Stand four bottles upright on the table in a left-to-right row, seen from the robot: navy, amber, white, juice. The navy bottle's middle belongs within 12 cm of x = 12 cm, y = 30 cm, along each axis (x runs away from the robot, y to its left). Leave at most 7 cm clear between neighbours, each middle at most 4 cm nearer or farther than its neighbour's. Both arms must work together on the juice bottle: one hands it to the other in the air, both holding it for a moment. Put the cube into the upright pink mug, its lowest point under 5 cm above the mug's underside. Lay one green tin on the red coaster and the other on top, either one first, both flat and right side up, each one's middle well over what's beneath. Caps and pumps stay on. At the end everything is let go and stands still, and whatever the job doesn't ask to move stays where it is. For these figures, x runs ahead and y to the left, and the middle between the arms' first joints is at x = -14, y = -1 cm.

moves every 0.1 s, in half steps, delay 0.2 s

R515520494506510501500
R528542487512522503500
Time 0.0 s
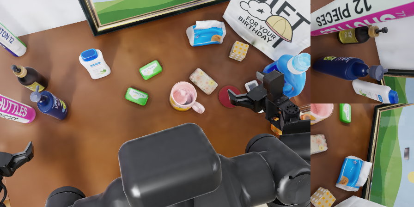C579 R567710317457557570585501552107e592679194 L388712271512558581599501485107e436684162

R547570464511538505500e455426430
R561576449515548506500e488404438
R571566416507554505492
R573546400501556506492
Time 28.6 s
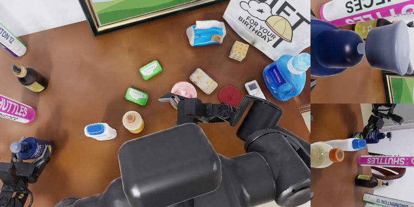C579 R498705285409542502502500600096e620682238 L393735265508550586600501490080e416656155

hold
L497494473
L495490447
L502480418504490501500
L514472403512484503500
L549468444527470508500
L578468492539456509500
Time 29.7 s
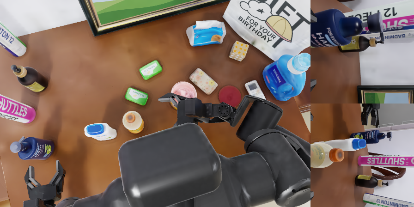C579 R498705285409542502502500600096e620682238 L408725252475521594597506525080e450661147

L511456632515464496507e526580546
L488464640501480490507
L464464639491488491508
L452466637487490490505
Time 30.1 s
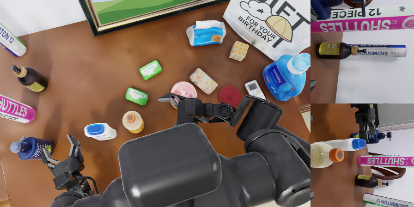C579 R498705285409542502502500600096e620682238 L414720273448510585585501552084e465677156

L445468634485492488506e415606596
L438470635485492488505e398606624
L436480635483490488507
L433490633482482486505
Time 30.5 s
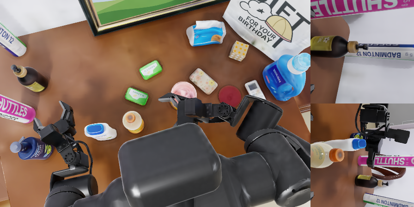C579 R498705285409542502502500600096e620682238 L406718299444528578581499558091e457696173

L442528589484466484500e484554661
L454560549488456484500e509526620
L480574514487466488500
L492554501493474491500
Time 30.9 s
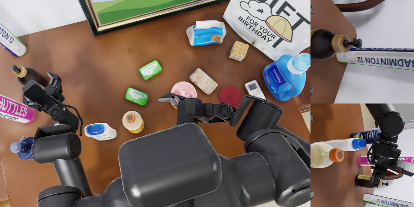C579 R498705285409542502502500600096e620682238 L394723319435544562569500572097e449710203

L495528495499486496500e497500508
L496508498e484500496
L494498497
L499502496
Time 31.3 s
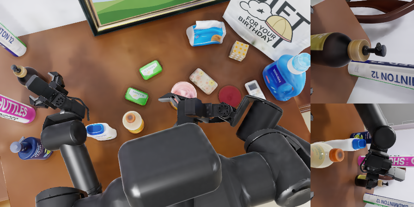C579 R498705285409542502502500600096e620682238 L392732320430550550558499582097e452712211

L499502496
L501502496
hold
hold
hold
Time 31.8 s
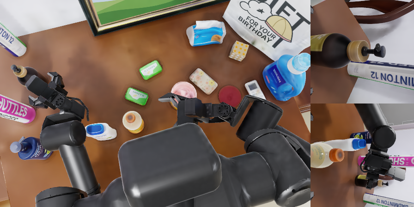C579 R498705285409542502502500600096e620682238 L392732319430550550558499582097e450712211

hold
L487508508
L473516519
L454526532e444498525
L440532541e429494533
L438534541
L448534542
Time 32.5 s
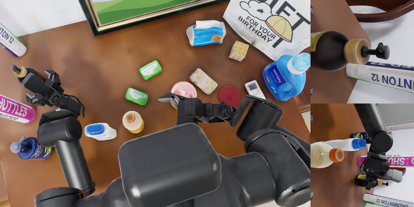C579 R498705285409542502502500600096e620682238 L386736323429550550557499582097e445711214

L459524533
L467516522e451488518
L482506512500500502460e459490507
L491500505498502502460
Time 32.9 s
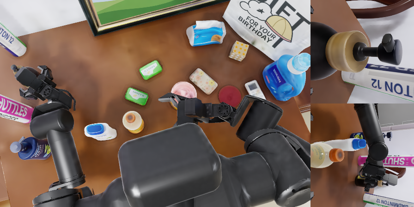C579 R498705285409542502502500600096e620682238 L377743330430550550557499582097e438710220

L501498504500500500460
L498498504500500500460
L499498504500500500460
L500498502500500500460
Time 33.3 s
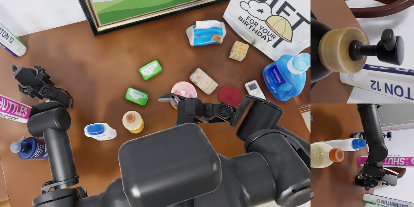C579 R498705285409542502502500600096e620682238 L375744331429550550558500582074e433709220

L505478507
L513458512
L514446516
L510448515e477494505
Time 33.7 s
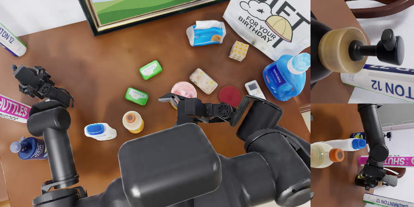C579 R498705285409542502502500600096e620682238 L376742331430551549558501582074e433709221

L505470509e478494501
L499482508
L499492504
L498492504
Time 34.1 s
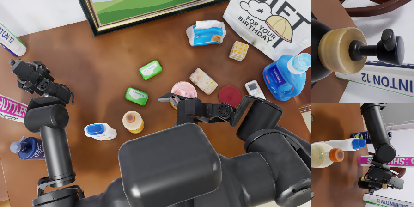C579 R498705285409542502502500600096e620682238 L378736332430551549558501582074e431708222

L498492504
L498492504
L498494502
L500496502
hold
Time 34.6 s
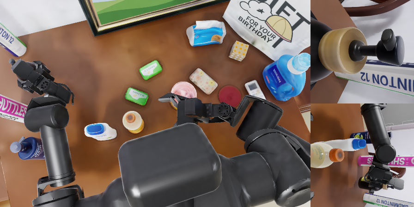C579 R498705285409542502502500600096e620682238 L378735333429551550558500582074e431708222

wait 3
L518482488
L535462476502500502490
L562446453502504502490
L581442436500508500490e501498430
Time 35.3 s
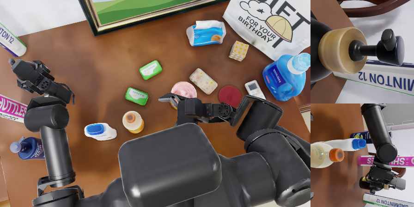C579 R498705285409542502502500600096e620682238 L380732332429550550557500582074e431708220

L586458414500520498490e488486392
L577478399498532500490
L564520381492538497490
L550546375492540497490
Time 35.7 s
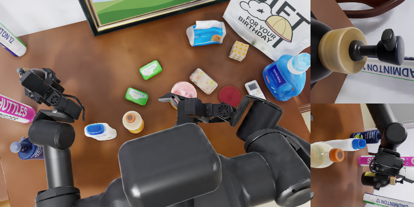C579 R498705285409542502502500600096e620682238 L395721319434549558565498576074e430706204

L547560371492530499490
L551560369492522501490e526400358
L560560375496518499490e543404381
L562558377498512500490
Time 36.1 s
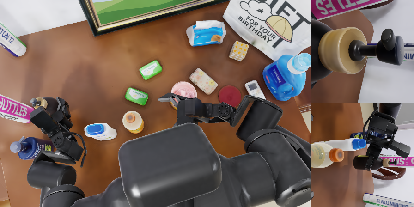C579 R498705285409542502502500600096e620682238 L406727296451550571582499557074e428692173

L553562398496508499490
L542562421494506497490
L522552456
L510546481
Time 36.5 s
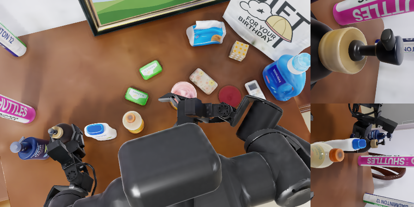C579 R498705285409542502502500600096e620682238 L416737277456549575586500550074e435677157

L502524496500500500520
L500508500500500500520
L500502498500500500518
L501508494498500500506
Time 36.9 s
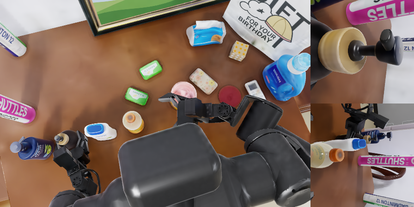C579 R498705285409542502502500600096e620682238 L418743273457550575587499550081e437676155

L501508494
L501508494
L503506494
L502504496
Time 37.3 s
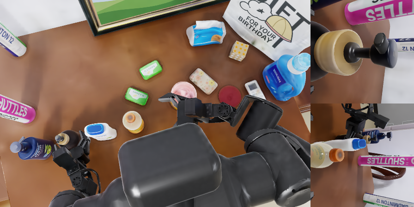C579 R498705285409542502502500600096e620682238 L418743273457549575587499550093e438676156

L501504496
hold
hold
hold
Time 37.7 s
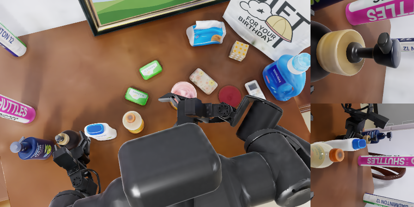C579 R498705285409542502502500600096e620682238 L418743273457550575587500550093e438676155

hold
R498522514500504498500 L510496481
R495546526498508498500 L521492462
R488576545497514492500 L538488438
R485596557496518485500 L548484423
R477598570493522473484 L551486414498500498509
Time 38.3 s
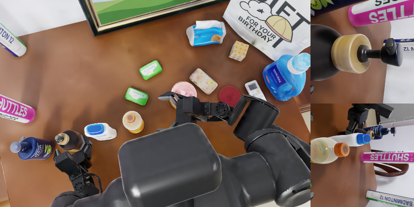C579 R497711289410544505506500600096e617685239 L421742268457549575587500550093e439671153

R472596575491526463484 L549486416498500500509
R464576574493526463480 L537492434496500499512
R462568564495524463489 L526496453496500498507
R466548544497518473493 L511496479
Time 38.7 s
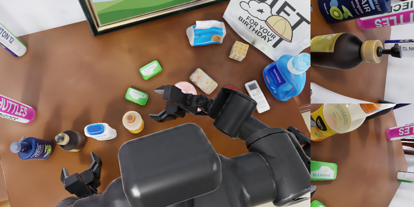C579 R494732302424563517524503597081e604697247 L430738253457549576587500549101e444659146

R472532527498512484500 L505500493
R486520512497506492500 L500500500
R492506503
hold
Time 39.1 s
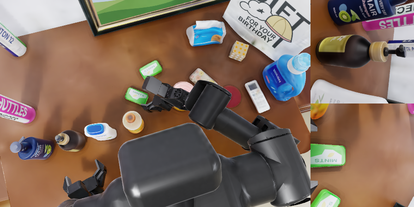C579 R489742310439576523536500593072e588705256 L432738249457550575587500549107e445655145

hold
hold
R490524501
R479546505
R464568512
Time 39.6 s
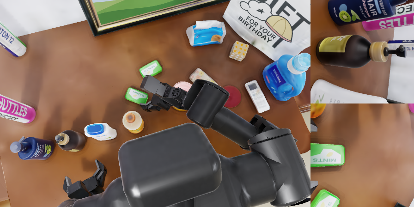C579 R488743311440576523536500593072e586706257 L432738249457550575587500549107e445655145

R452574516
R458562513
R470544512
R485520508500500500460
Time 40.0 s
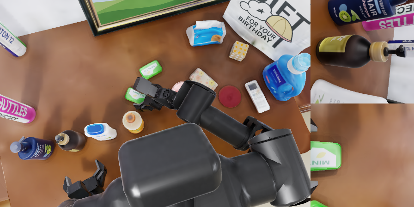C579 R481755313439576523536501593072e582707258 L432738249457550575587500549107e445655145

R496506503502500500460
R500500502502500500460
R500502500500500498460
R502502500500500498460
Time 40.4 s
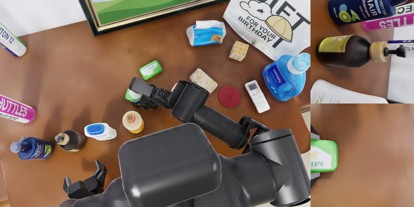C579 R478759315439576523536500593049e579708259 L432738249457550575587500550107e445655145

R500500500500500500460
R510480499
R518460500
R516452502
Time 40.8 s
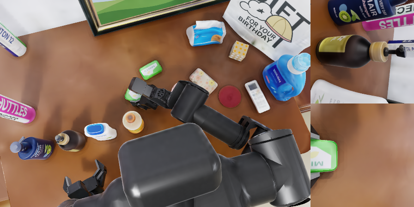C579 R478759314440577523536500593049e579708259 L432738249457550575587500550107e445655145

R514458502
R508476501
R502490502
hold
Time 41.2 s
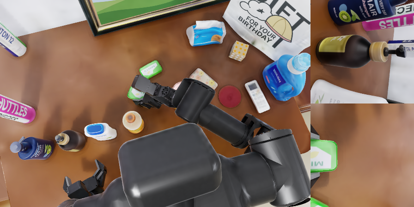C579 R481751314440576523536500593049e581707259 L432738249457550575587500550107e445655145

hold
R510474499499496504490
R520450501501494506490
R545418508507494511490
R560400508506492513490
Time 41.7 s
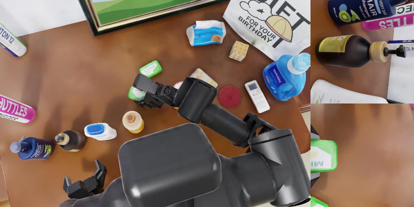C579 R483748314438576522534501594049e584706259 L432738249457550575587500550107e445655145

R583402517508500515490
R596412520510508515490
R614442521510522513490
R624462526510532513490
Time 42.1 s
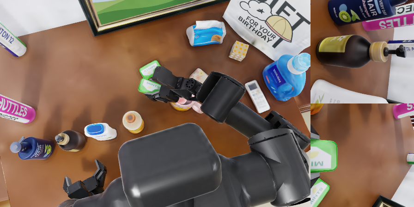C579 R496729316430568523532500595049e597701255 L432738249457550575587500550107e445655145

R634494525506542513490
R638512528505548511490
R636530521501554508490
R637538519501556508490
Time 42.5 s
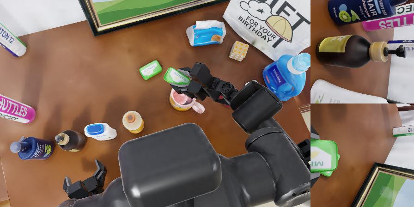C579 R519722322431557545553497585049e606694232 L432738249457550575587500550107e445655145

R632550509496556503490
R633558501492556501490
R619566487484554498490
R612578472477556493490e467490459
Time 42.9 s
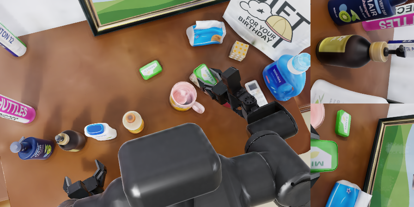C579 R546729326451555568581500559049e600688210 L432738249457550575587500550107e445655145

R594580462471552490490e475496477
R585586452467546490490
R561574463475536493490
R541562477483526494490e493510507
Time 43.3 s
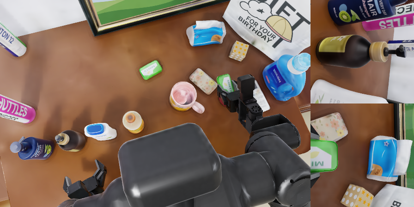C579 R567745320482569570597502524049e592687202 L432738249457550575587500550107e445655145

R519546490492512497490e521500513
R506538497
R498522498498500500520
R498510498498500500520e511498505
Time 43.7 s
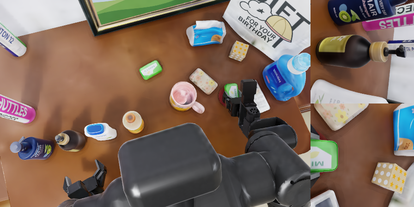C579 R575756316495576565600500509049e590689202 L432738249457550575587500550107e445655145

R498502500500500500518e512496503
R500502500500500500506
hold
hold
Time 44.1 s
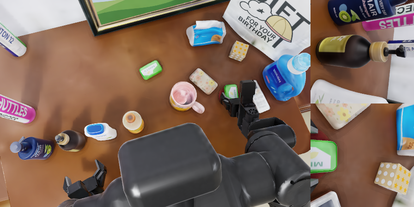C579 R575758316495576565600500508068e592689203 L432738249457550575587500550107e445655145

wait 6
R501474492
R500450484
R479428507510502499500e517482490
R452418530518506498500e512496503
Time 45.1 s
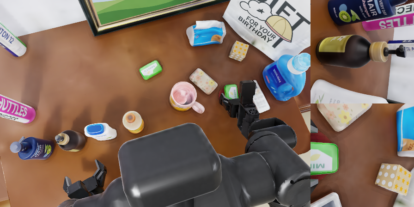C579 R574756315494577564600501509068e592688202 L432738249457550575587500550107e445655145

R420426556524506501500
R402436572526506503500
R386450572518504502507e469566573
R375456565508502503507e464572594
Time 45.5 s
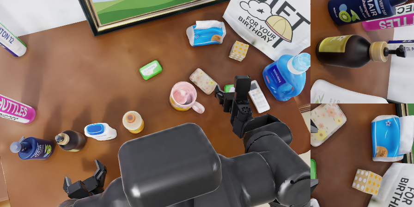C579 R565742322499568573600498503068e591690204 L432738249457550575587500550107e445655145

R368468554494496501516
R363472547484494502513
R360478541477490503521
R359484534473488503515e419536649
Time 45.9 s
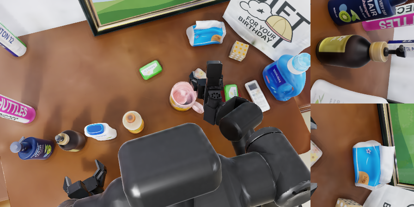C579 R541736332501569572600497502081e579703222 L432738249457550575587500550107e445655145

R366502525476472499518
R371524516476458495511e462502626
R397532505486452498506
R430540497494448497500
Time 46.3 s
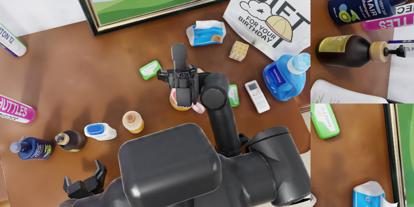C579 R513736336491582557599499517103e563710246 L432738249457550575587500550107e445655145

R461534493497460496500
R474522495498472498500e555484557
R488510498500486500500e544488538
R504508502
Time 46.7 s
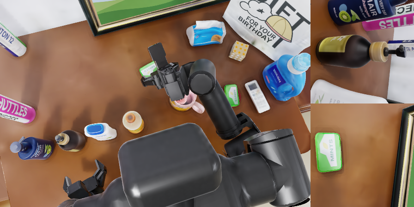C579 R499743335474585547589501546107e567709261 L432738249457550575587500550107e445655145

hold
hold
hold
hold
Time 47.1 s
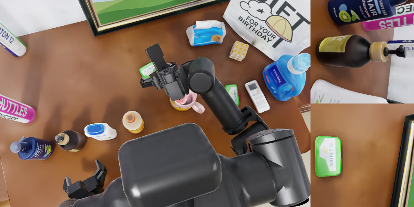C579 R498744335473585546587501550107e572708265 L432738249457550575587500550107e445655145

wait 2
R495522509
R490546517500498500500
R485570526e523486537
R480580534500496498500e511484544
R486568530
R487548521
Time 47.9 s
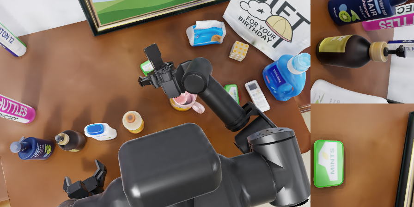C579 R495754339472584546586501550107e574706269 L432738249457550575587500550107e445655145

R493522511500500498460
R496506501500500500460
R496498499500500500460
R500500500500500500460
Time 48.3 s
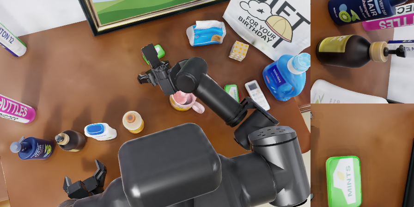C579 R493762343473585546586500551089e574705273 L432738249457550575587500550107e445655145

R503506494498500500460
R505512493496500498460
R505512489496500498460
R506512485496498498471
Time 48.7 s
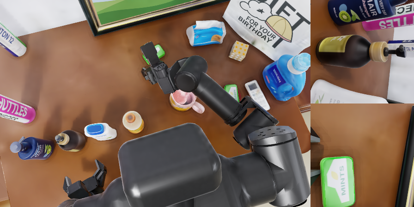C579 R493760345472583547586500551036e573705274 L432738249457550575587500550107e445655145

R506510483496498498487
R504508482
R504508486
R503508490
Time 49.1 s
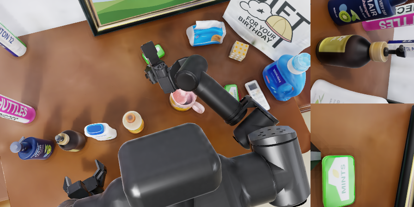C579 R493759345472584547586500551000e573705274 L432738249457550575587500550107e445655145

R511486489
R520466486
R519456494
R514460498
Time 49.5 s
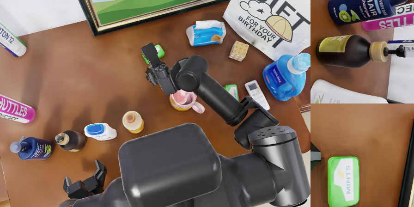C579 R494758342473585545586500552000e574705273 L432738249457550575587500550107e445655145

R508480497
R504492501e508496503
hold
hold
